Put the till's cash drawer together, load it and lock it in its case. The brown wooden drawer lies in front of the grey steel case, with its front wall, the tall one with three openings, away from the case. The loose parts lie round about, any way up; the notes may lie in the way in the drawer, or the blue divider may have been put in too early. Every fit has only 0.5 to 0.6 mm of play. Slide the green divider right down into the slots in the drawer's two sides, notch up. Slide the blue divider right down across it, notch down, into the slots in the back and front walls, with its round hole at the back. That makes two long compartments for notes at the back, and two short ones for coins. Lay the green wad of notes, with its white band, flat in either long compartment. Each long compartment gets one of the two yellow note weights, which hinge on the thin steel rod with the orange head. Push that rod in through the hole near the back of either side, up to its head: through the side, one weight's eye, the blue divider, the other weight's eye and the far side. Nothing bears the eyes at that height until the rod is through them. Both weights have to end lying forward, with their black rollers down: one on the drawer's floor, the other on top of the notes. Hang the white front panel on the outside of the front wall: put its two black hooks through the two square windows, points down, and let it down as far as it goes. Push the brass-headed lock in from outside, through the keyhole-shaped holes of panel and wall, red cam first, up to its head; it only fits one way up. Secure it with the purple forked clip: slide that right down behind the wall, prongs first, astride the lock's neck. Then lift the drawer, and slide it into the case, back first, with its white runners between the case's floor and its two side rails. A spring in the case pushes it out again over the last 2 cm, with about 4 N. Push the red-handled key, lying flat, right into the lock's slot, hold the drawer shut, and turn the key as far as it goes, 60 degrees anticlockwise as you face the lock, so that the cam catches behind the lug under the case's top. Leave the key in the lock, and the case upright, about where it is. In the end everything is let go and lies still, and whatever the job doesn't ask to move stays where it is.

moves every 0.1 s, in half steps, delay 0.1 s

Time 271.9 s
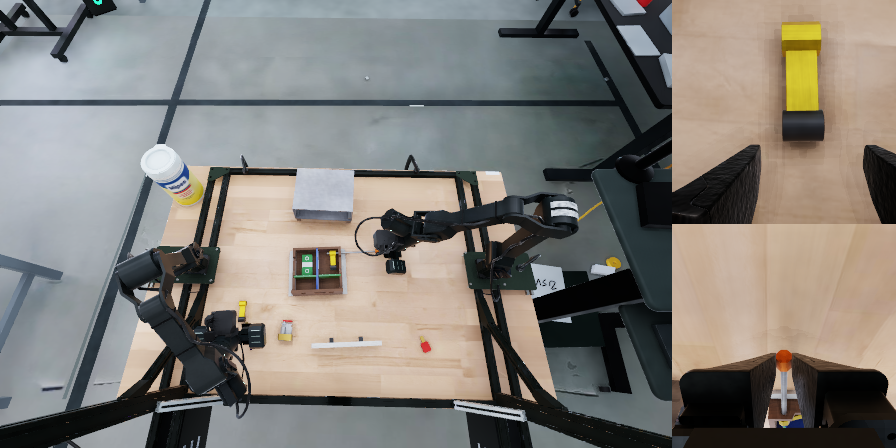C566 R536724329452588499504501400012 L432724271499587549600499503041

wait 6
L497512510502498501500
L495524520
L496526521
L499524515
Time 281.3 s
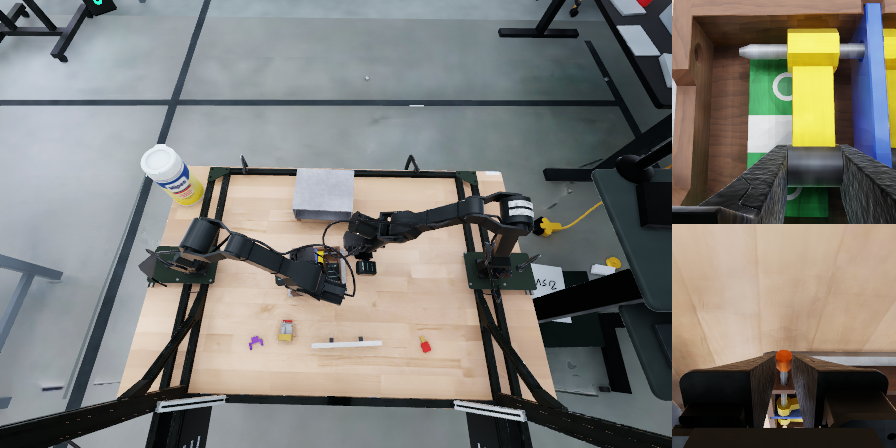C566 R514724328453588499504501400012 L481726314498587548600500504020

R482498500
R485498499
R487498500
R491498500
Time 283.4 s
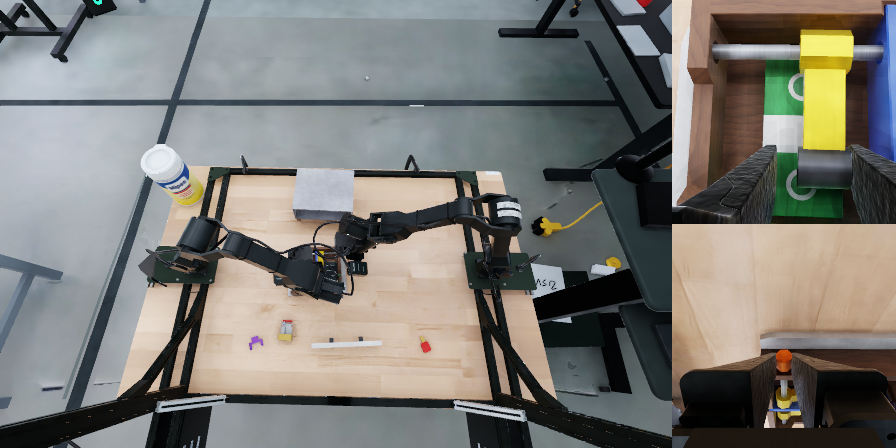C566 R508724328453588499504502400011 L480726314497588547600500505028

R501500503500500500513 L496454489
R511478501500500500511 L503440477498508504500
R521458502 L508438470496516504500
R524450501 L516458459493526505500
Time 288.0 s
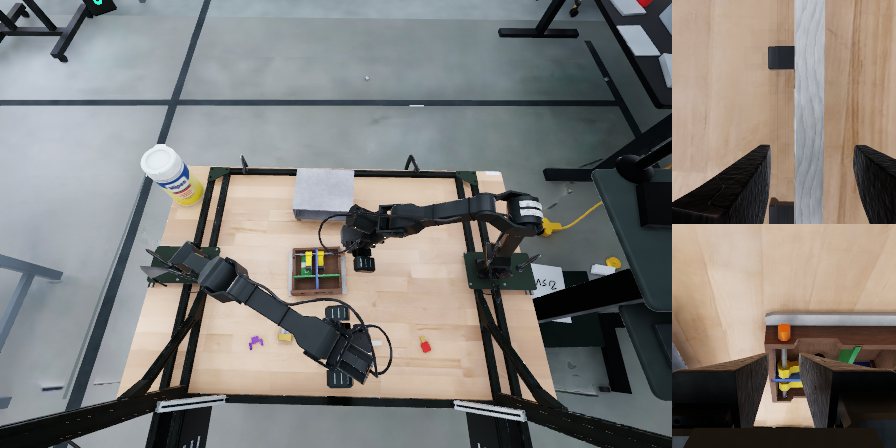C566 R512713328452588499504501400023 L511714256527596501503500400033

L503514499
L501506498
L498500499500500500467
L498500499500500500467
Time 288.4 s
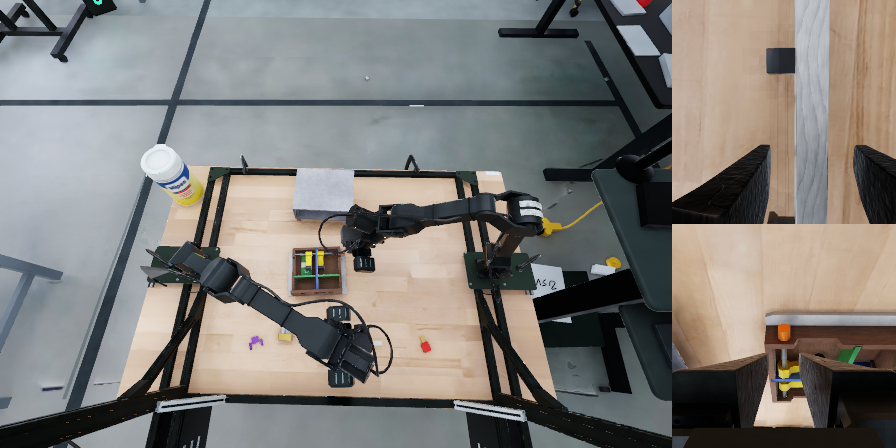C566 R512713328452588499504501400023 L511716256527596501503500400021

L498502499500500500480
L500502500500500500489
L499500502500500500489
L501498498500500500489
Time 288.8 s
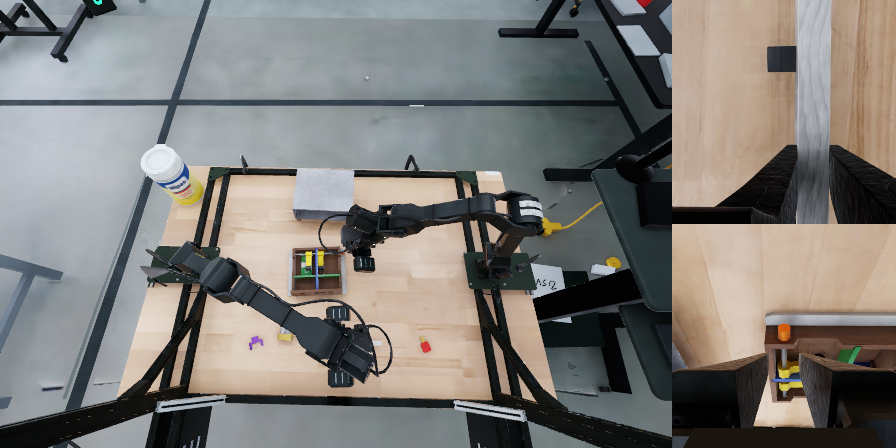C566 R512713328452588499504501400023 L511716256527596501503500400012

L499484502
L498464499
L499456502
L499460502
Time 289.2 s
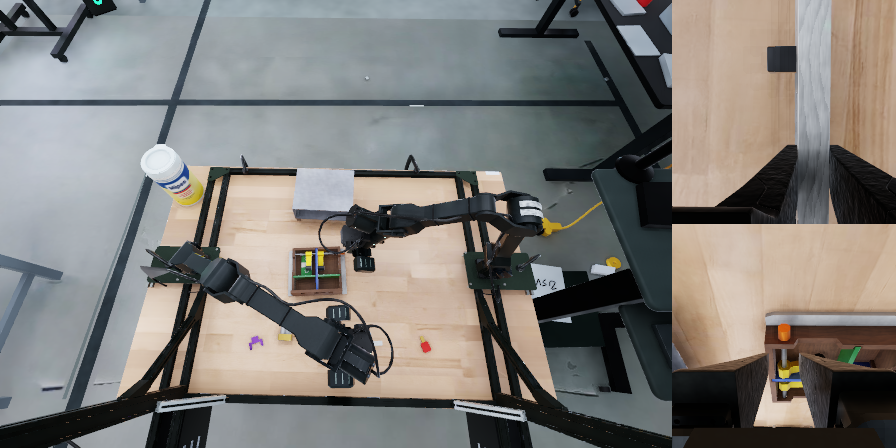C566 R512713328452588499504501400023 L511712256527596501503500400012

L500478500
L500492500
hold
hold
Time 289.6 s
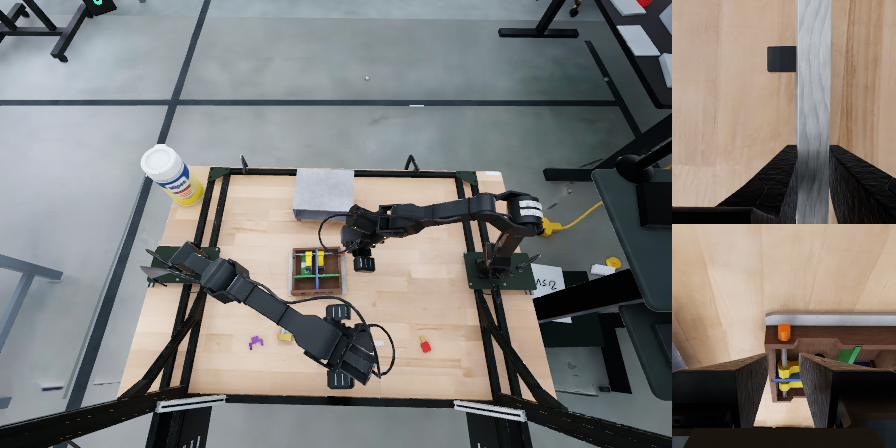C566 R512713328452588499504501400023 L511708256527596501503500400012

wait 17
L487488518
L473478540
L462478550
L460478554
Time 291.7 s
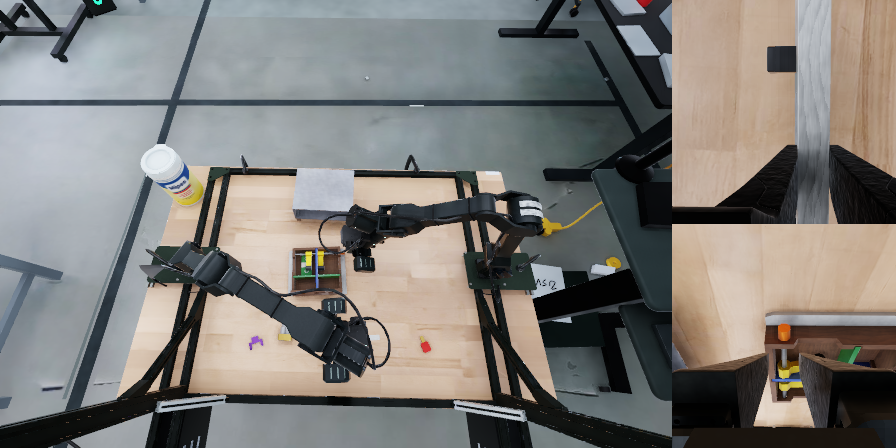C566 R512713328452588499504501400023 L507705261527596501503500400012

L460480554
L462498555
L460520554500498500490
L460530554
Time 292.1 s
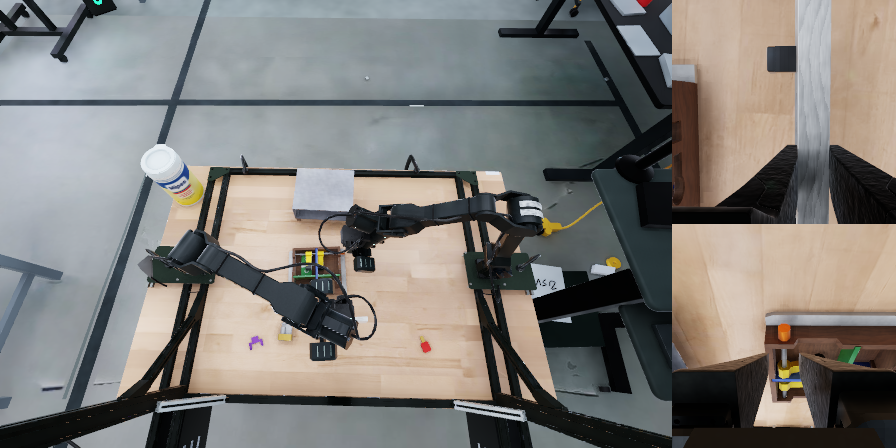C566 R512713328452588499504501400023 L499703272527596501504500400012

L475516532
L482520522
L483526521
L483530525
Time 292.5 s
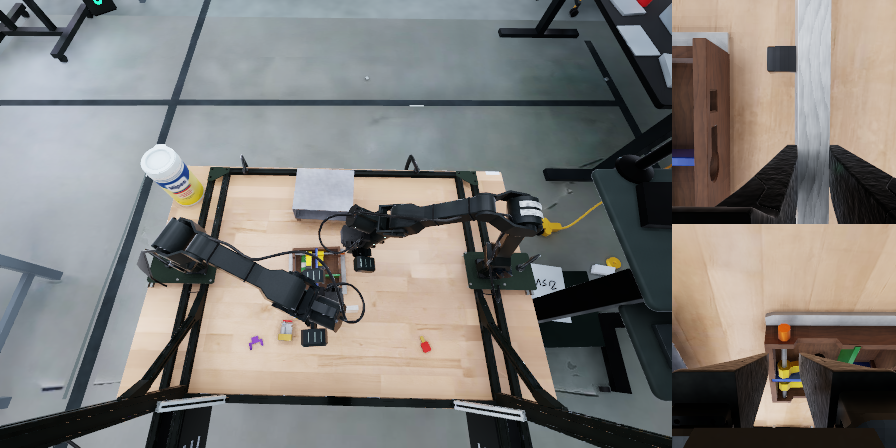C566 R512713328452588499504501400023 L494707279527596501504500400012

L485524521
L491514513
L493512510
L493512510
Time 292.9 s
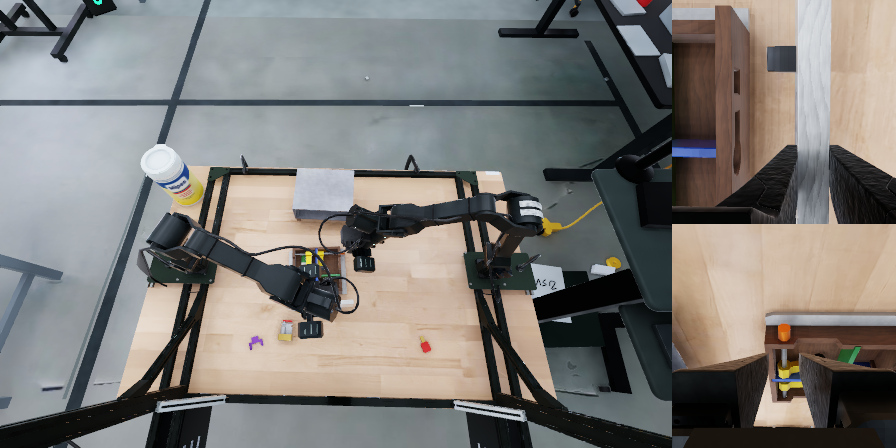C566 R512713328452588499504501400023 L492711283527596501505500400012

L493512510
L494510508
L495508506
L496506504
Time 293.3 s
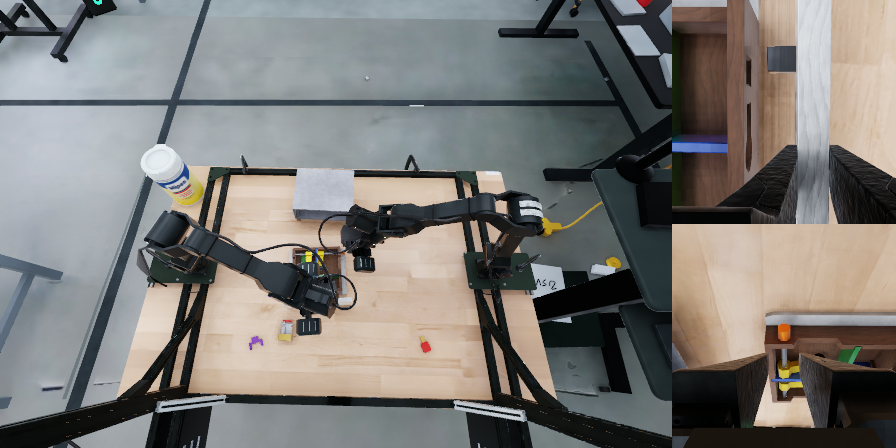C566 R512713328452588499504501400023 L490713285528596501505500400012

L496506504
L496508504
L498506504
hold
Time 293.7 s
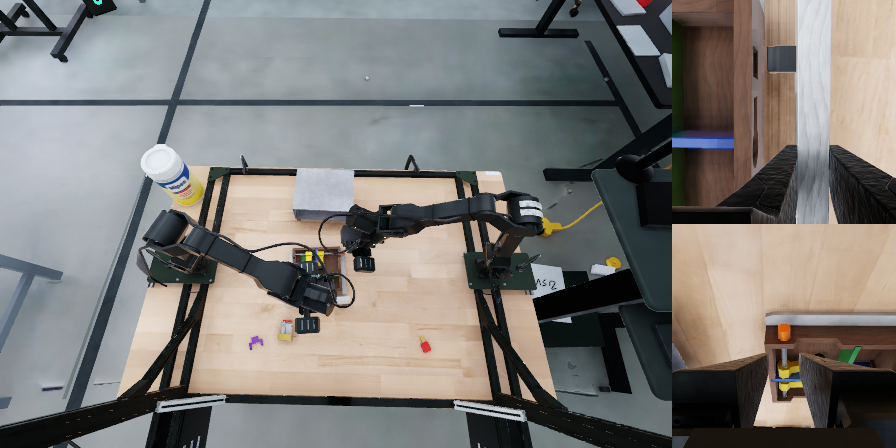C566 R512713328452588499504501400023 L490714286528596501504500400012

hold
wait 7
L497500505
L496500507499502502490
L497500505
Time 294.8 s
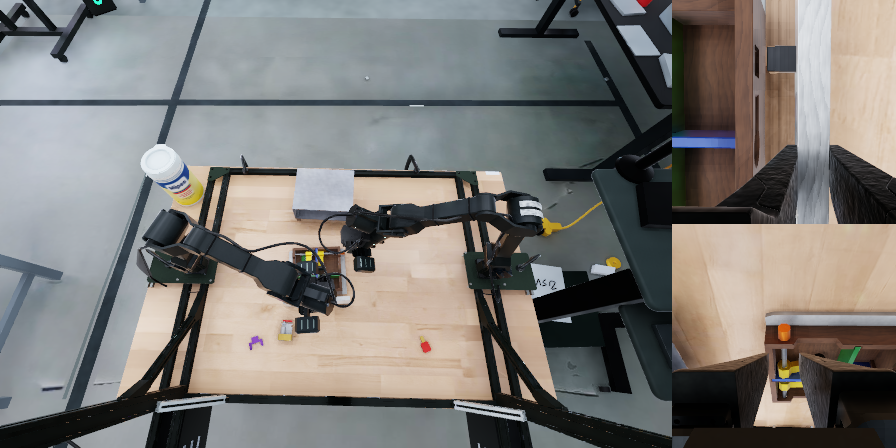C566 R512713328452588499504501400023 L489715286527596501504500400012

hold
L500500504
L500500509
L498500513
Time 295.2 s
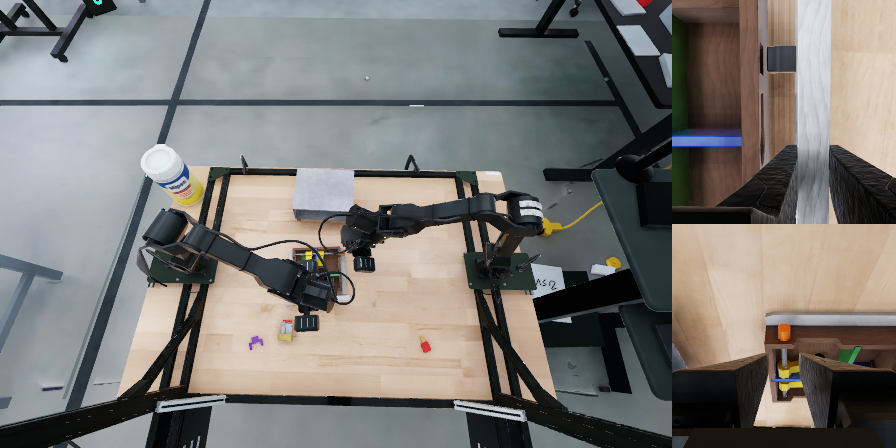C566 R512713328452588499504501400023 L489715287527596500503499400012

L497500514
L499500515
L498502517
L498500513
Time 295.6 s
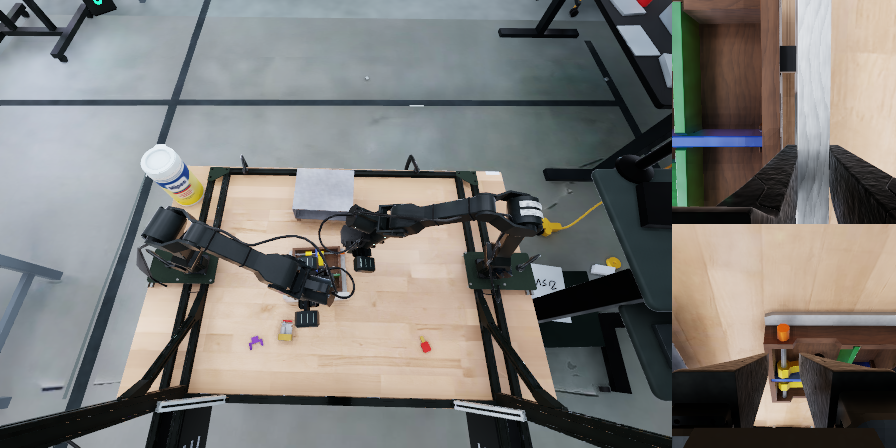C566 R512713328452588499504501400023 L489714290527596500503499400012

L499500506
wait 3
L500504500
L500508500
L498510499
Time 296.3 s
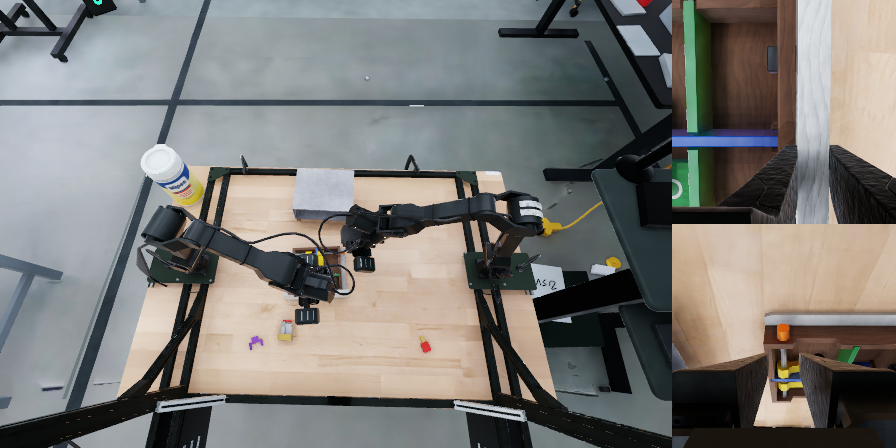C566 R512713328452588499504501400023 L489715291527596500503499400012

L498510499
L500506500
L500504500
hold
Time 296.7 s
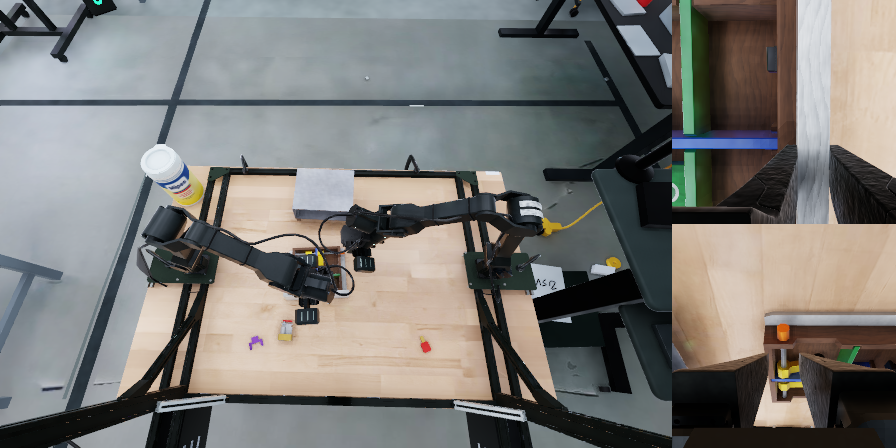C566 R512713328452588499504501400023 L489716291527596500503499400012

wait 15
L500500500501500498514
L498500499500500500510
L497504501500500500508
hold
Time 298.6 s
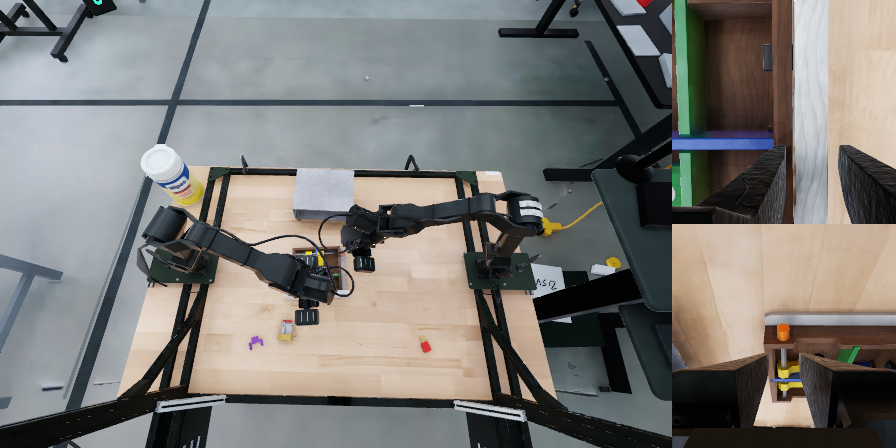C566 R512713328452588499504501400023 L489717291527596500503500400021

hold
hold
L497476501
L495452502
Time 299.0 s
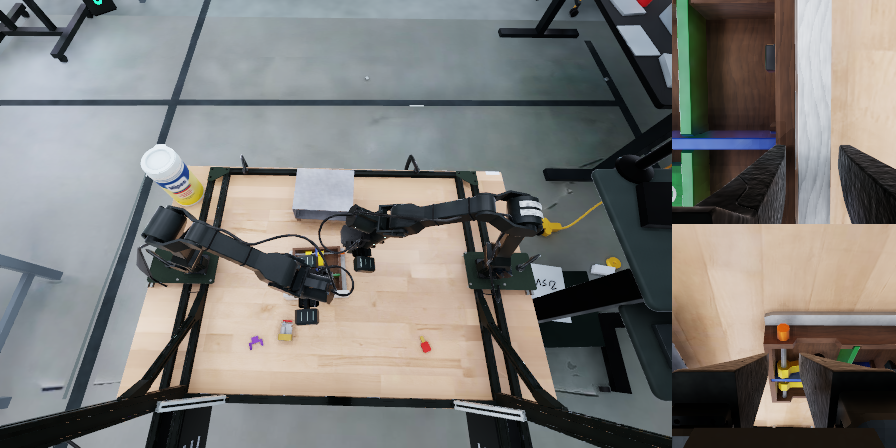C566 R512713328452588499504501400023 L489716291527596500503499400021

L489446495499492502500
L487450487496482503500
L484474479495472506500
L481498475494466508500
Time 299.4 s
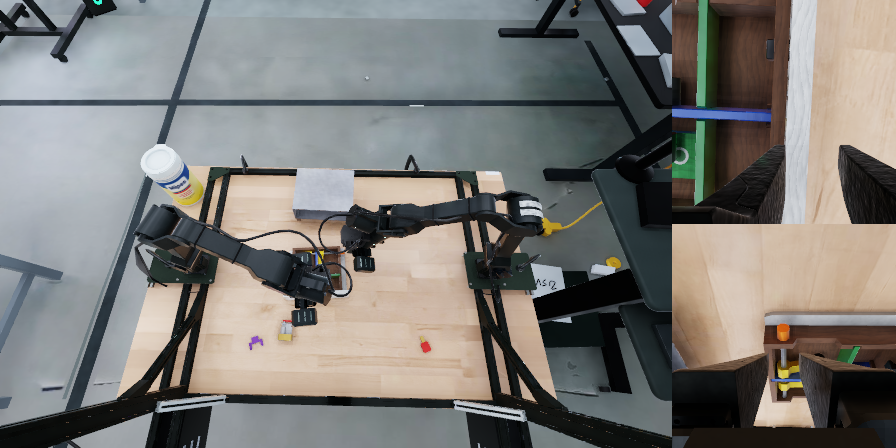C566 R512713328452588499504501400023 L486707289525597501511498401021

L482512473494462508500
L483514471495462506500
L483514471497462505540
L480516472497462505540
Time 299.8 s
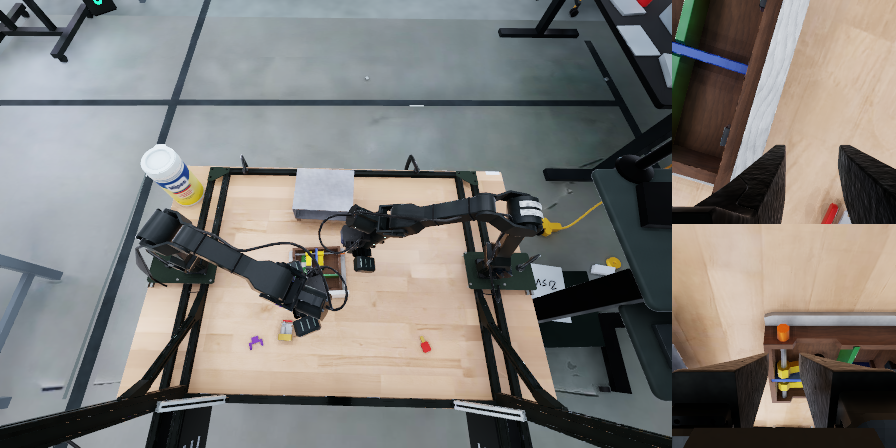C566 R512713328453588499504501400023 L482708284520598504536496407027

L482516473499462506531
L482516473499462506511
L483516471500462504500
L483514471501462503500
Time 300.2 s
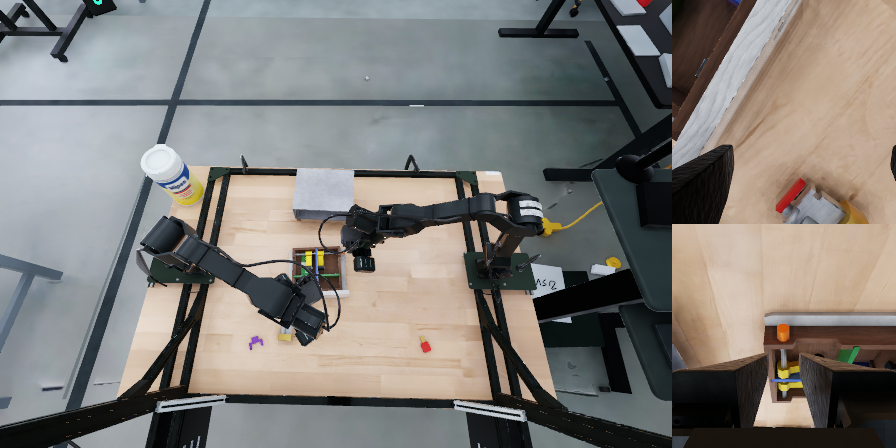C566 R512713328453588499504501400023 L478711278514599508560498420064

L483514471501462503500
L481514470501462503500
L481514470502462501500
L483514471504462500500
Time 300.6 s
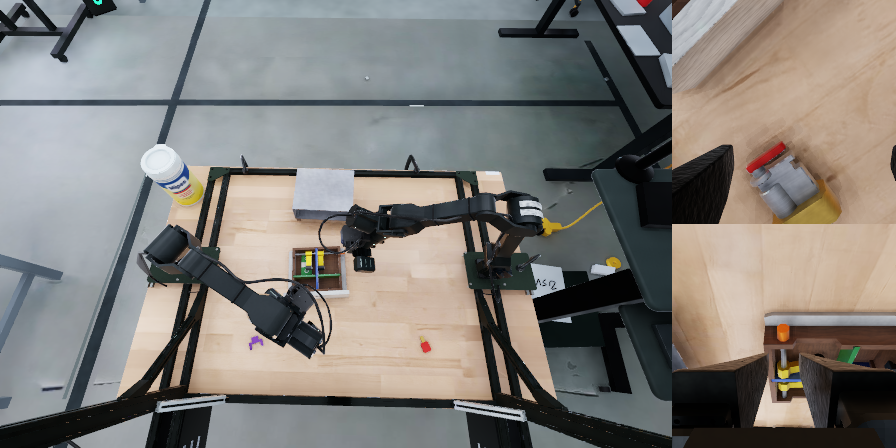C566 R512713328453588499504501400023 L474714272509599513579501438064

L483516471504462500500
L483516471504462500500
L483514471505464498500
L482514473506466496500
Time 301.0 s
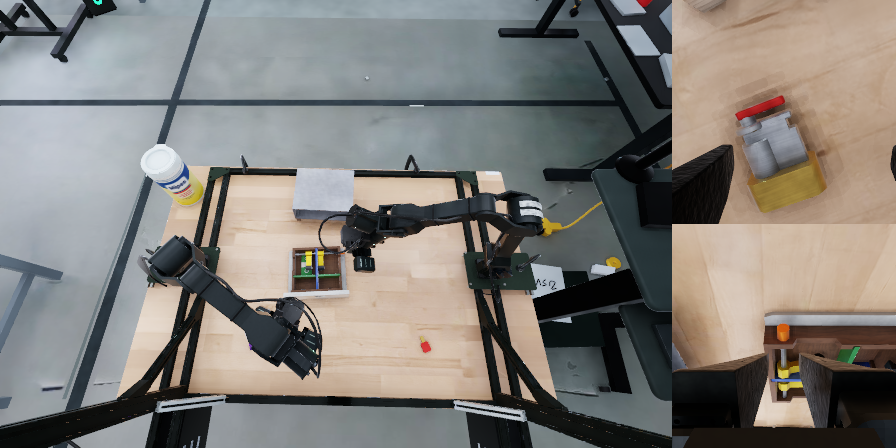C566 R512713328452588499504501400023 L471718266506598518592502461064

L489508481504478497500
L491508487504482497500
L492506489505482498500
L491508487504482497500
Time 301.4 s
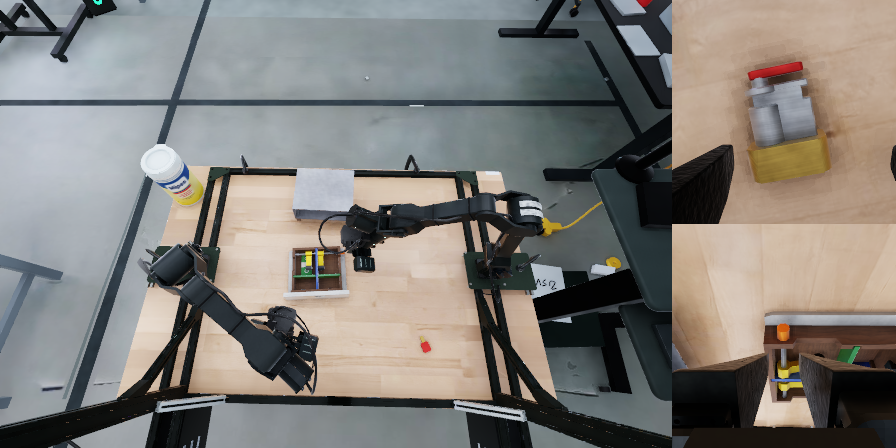C566 R512713328452588499504501400023 L468719263504597522597501476064

L495506488503486499500
L495504493503492499500
L497502492501492498500
L496504494501490498500
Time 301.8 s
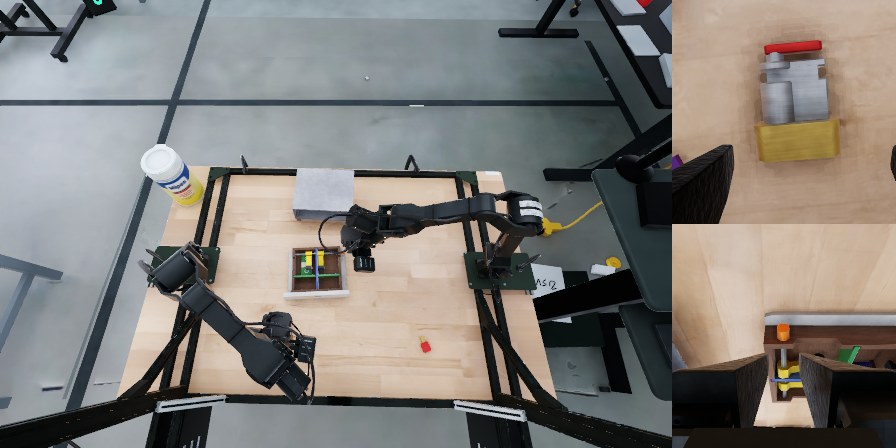C566 R512713328452588499504501400023 L466720261503597525599501486064

L496504491501490498500
L496504491504490497500
L498502495503494499500
hold
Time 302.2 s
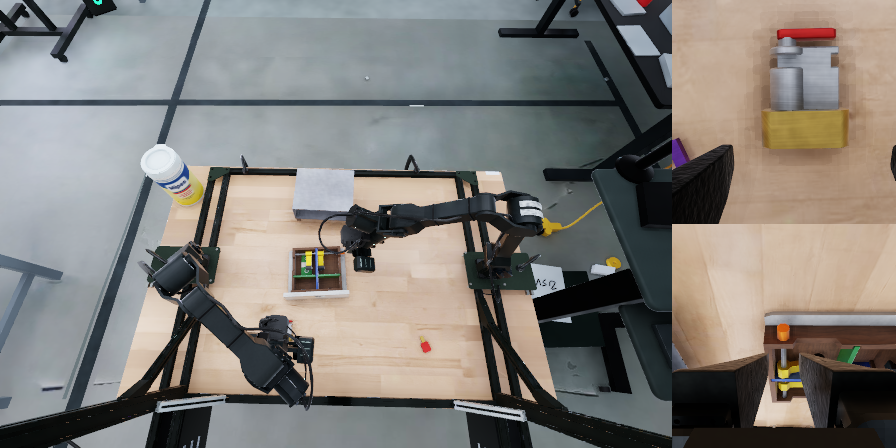C566 R512713328452588499504501400023 L465721259502596526600500492064

hold
hold
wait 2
L499518506
L497532510
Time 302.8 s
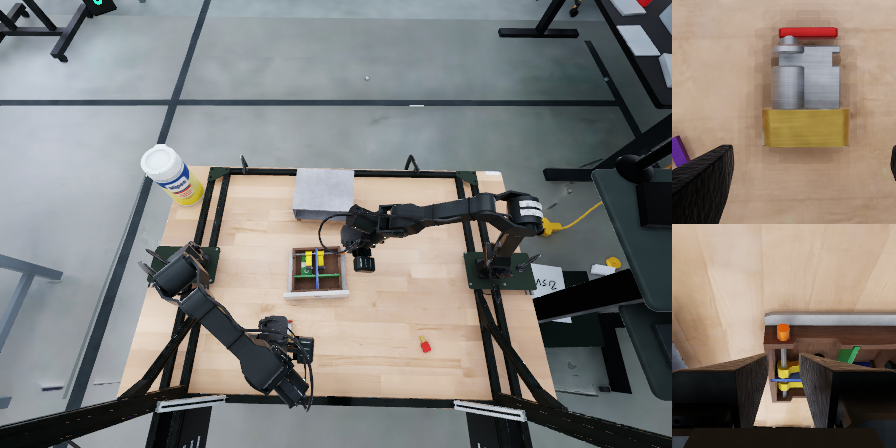C566 R512713328452588499504501400023 L465721259502596527600500493064

L498534513500498500500
L500528509
L499524506
L499522506
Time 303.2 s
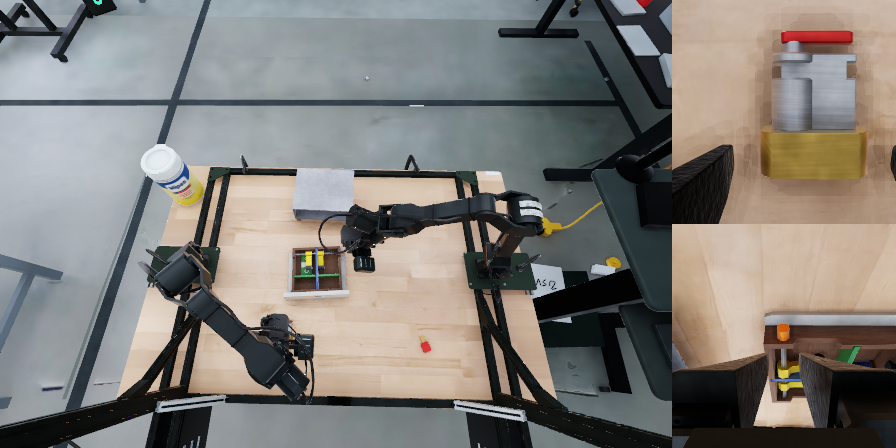C566 R512713328452588499504501400023 L465728261502596527600500494064

L500514504
L501506503
L501500503500500500460
L499500502500500500460
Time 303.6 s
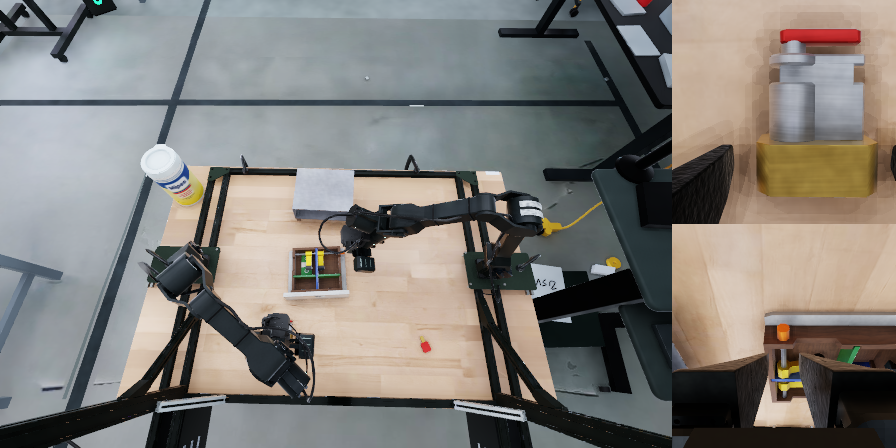C566 R512713328452588499504501400023 L465730261502596526600499494058

L499500502500500500460
L500500500500500500460
L500500500500500500460
L498500499500500500460
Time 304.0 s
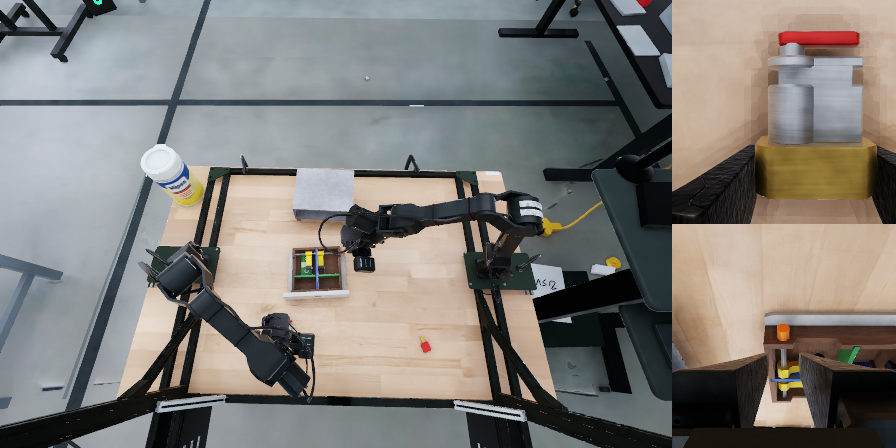C566 R512713328452588499504501400023 L465730262502596526600499494042

L500482500
L499464502
L501458503
L502460501
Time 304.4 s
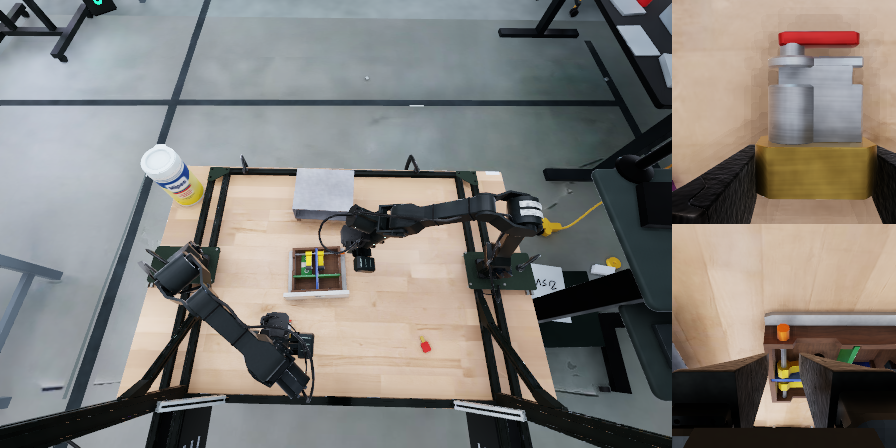C566 R512713328452588499504501400023 L465726262502596527600500493042

L500478500
L501492498
hold
hold
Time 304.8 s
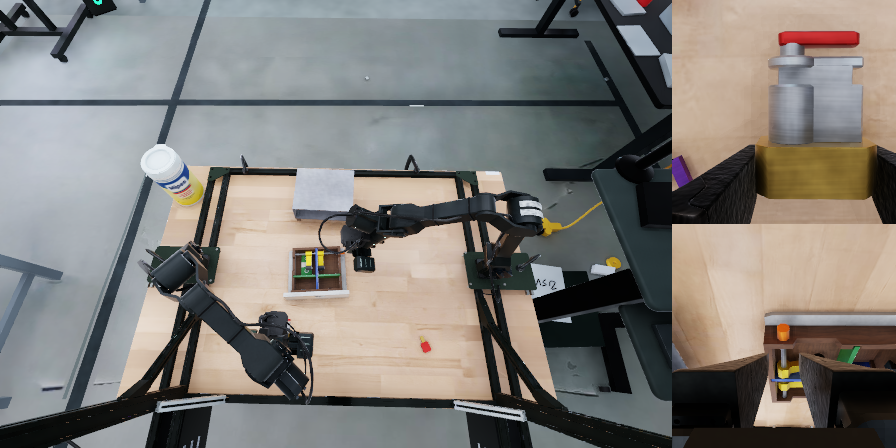C566 R512713328452588499504501400023 L465722262502596527600500493042

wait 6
L521500513500498500490
L543500526500494500490
L558500536498494499490
L562500538498494499490
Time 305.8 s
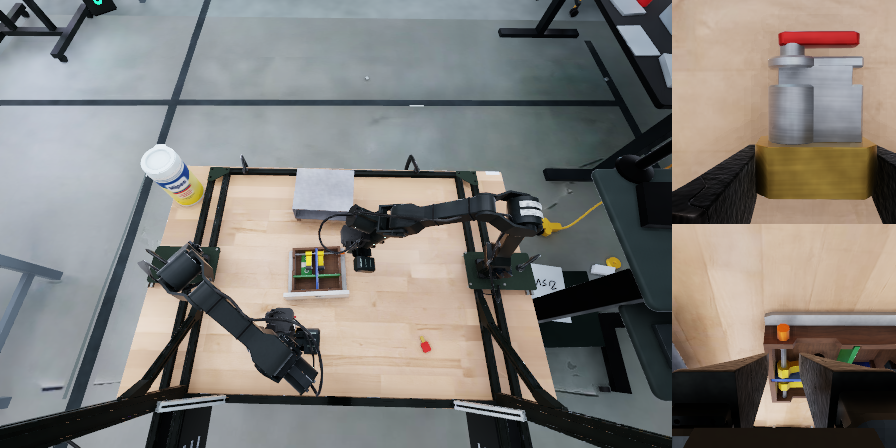C566 R512713328452588499504501400023 L471722265502597526600499496042

L558500536498494499490
L552500530
L543500526500496500490
L535498520
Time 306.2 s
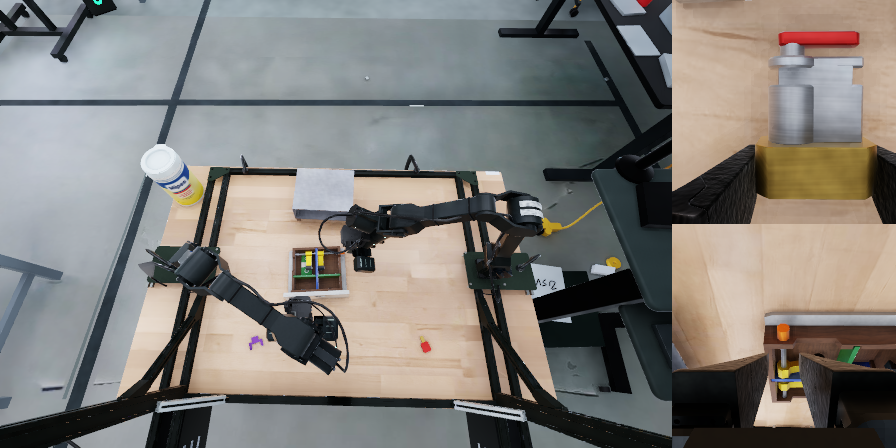C566 R512713328452588499504501400023 L482722271501597525600499500042

L528500516
L519500512500498500490
L515500510
L513500509
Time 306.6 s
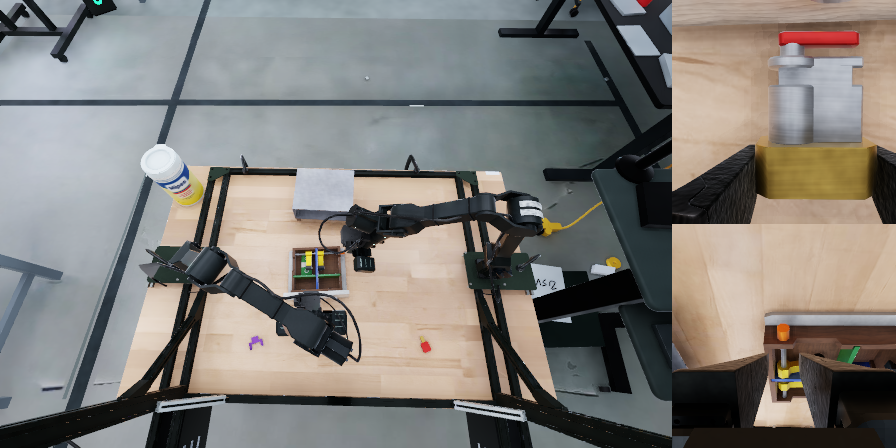C566 R512713328452588499504501400023 L487722274501597525600499501042

L513500506500498500490
L510500507
L509500504
L507500504
